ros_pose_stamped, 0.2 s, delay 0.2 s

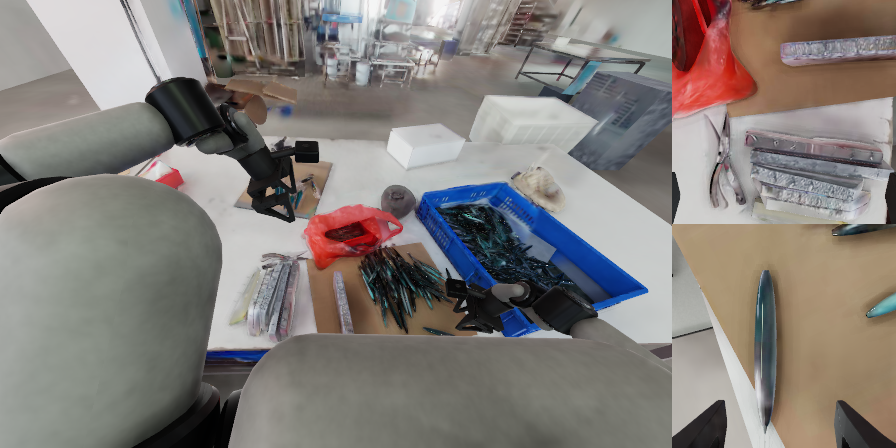R 298 -287 84, -2 35 -94, 96 -26 -11, 47. L 429 149 356, 4 -42 -91, -100 -10 0, 89. Base. Camera 65 62 676, 69 -2 -72, 1 -100 4
right_pose: {position: {x: 0.2976, y: -0.2868, z: 0.0836}, orientation: {x: -0.788, y: -0.590, z: -0.099, w: 0.146}}
right_gripper: {position: 0.0472}
left_pose: {position: {x: 0.4288, y: 0.1494, z: 0.3562}, orientation: {x: 0.723, y: -0.656, z: 0.160, w: 0.144}}
left_gripper: {position: 0.0889}
base: {forward: 0.0000, left: 0.0000, turn_left: 0.000}

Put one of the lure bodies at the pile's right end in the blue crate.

right_pose: {position: {x: 0.2978, y: -0.2880, z: 0.0829}, orientation: {x: -0.787, y: -0.592, z: -0.098, w: 0.144}}
right_gripper: {position: 0.0303}
left_pose: {position: {x: 0.4287, y: 0.1495, z: 0.3561}, orientation: {x: 0.723, y: -0.656, z: 0.159, w: 0.145}}
left_gripper: {position: 0.0896}
base: {forward: -0.0002, left: -0.0001, turn_left: 0.000}
